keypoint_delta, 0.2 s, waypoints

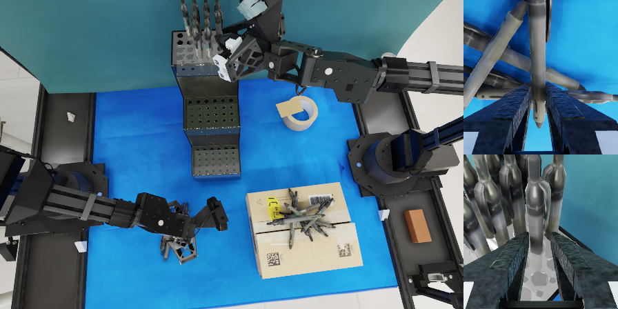R -18 415 374, -69 35 64, 68 1 73, 17. L -150 747 -8, -19 98 -8, 39 1 -92, 9. Camera 779, 0 96 29, 100 0 0

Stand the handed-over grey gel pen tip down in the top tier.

R520495470497501495503501502 L504465504504501506511502491
